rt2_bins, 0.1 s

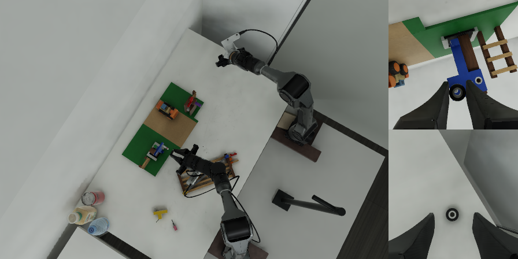R 458 -440 54, 43 -25 -86, -50 -87 0, 44. L 423 69 104, 87 8 -48, 6 96 27, 19. Camera 291 131 1440, 8 -14 -99, -86 -50 0

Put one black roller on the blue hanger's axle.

0 128 128 128 128 128 128 128 129 128 128 128 128 128 255
